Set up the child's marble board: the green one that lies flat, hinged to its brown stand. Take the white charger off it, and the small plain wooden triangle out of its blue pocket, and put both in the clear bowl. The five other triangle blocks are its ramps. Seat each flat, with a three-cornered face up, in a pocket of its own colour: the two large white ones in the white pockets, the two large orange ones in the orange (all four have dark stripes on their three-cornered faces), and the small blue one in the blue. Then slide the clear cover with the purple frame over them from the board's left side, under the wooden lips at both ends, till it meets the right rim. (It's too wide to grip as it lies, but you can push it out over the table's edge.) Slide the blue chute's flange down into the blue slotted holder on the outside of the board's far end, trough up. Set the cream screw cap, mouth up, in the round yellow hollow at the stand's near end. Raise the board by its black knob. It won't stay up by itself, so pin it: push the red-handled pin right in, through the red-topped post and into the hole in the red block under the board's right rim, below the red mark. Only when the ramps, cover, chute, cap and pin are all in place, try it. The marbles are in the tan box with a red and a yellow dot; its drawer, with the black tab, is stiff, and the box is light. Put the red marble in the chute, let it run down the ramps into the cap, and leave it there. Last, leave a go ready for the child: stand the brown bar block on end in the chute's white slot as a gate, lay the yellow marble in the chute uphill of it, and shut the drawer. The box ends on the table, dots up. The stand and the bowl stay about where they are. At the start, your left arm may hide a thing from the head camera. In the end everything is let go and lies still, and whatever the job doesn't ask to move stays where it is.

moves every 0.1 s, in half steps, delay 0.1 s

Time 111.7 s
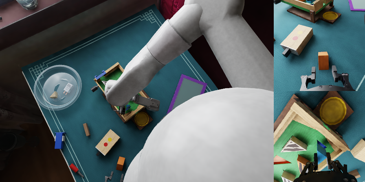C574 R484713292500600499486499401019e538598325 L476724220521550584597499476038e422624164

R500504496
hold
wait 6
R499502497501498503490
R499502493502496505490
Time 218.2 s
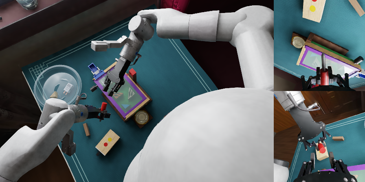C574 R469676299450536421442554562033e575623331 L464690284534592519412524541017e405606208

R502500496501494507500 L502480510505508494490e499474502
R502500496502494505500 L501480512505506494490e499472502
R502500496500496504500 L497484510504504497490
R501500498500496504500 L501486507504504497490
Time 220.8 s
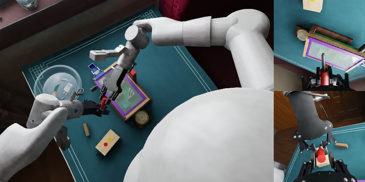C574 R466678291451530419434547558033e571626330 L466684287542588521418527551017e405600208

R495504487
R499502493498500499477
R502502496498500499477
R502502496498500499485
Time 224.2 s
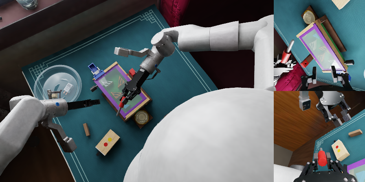C574 R484677291439517422456574551019e593626327 L457684292554580527418557493034e405600205

R531514524482512487490 L485524513486470487500
R532514525484512488490 L486524511486470487500
R530514526484512488490 L488526507485470486500
R529514527484512488490 L488526510485472486500
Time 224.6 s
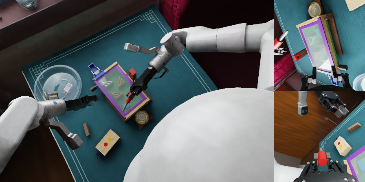C574 R491679296434512426467584544019e598626325 L455688295556576531430564470034e405601206

R528514529484512488490 L488526510485472486500
R528516529484512488490 L488526512485470486500
R528516529483512489490e520510486 L487528509485470486500
R528516529481512489490e520510486 L487528509485470486500
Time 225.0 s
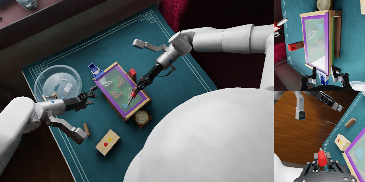C574 R496681302429509430477591535019e602626323 L453692298558573536447567449034e405602208

R527516531481512489490 L487528509485470486500
R527514531484512488490 L489526508485470486500
R526516533484512488490 L489526508485470486500
R526518533484512488490 L489526508485472486500
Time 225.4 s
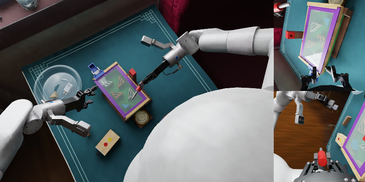C574 R501684308424506436487596524019e605627321 L451696300557571542468566432034e405604209

R524518532484512488490 L488528507485472486500
R525518535483512489490 L487528509485470486500
R524520536483512489490 L489528508485470486500
R522522537484512488490 L489528508485470486500
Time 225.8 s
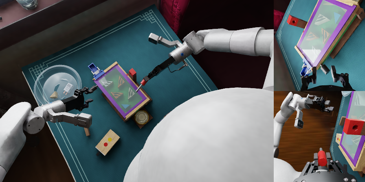C574 R506687316419505442497599512019e607628320 L449700303556569547493560421034e405607210

R518522540484510488490e502516492 L489528508485470486500
R516522544484510488490e497520492 L489528508485472486500
R513524546483512489490 L489526508485472486500
R514524549483512489490 L488524510486470487500
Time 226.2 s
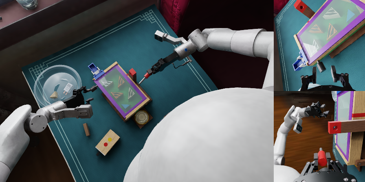C574 R511691326414505449507600498019e606631320 L446706306552568552521549415034e405609212

R507526550485510490490 L491522509488472488500
R502526546487508491490 L492520507489478490500
R499522535490506493490 L493516505491482491500
R496518527492506494490 L494516508491482491500
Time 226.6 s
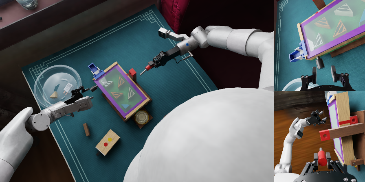C574 R512696335411506454512599488019e602633320 L445709307548568556538541417034e405611212

R493514523494504495490 L492516507491482491500
R494512517495504496490 L495512506493486492500
R494510513495502497490 L494512504494488495500
R491508509495502497490 L496512505494488495500
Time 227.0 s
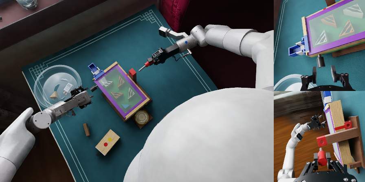C574 R511698340410506457515597483019e598636321 L444711309546568557551533420034e406613213

R487510505 L495512506494486495500
R487508505496502498490 L495512506494486495500
R487508505495504497490 L496512505493486492500
R493506501 L496510503495490496500
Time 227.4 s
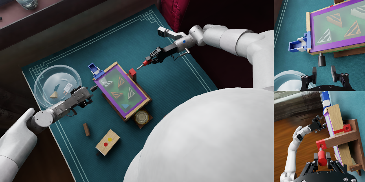C574 R509700342409507459516597480019e595637321 L443713310544568559559527424034e406614214

R496504498 L497506501
hold
hold
hold
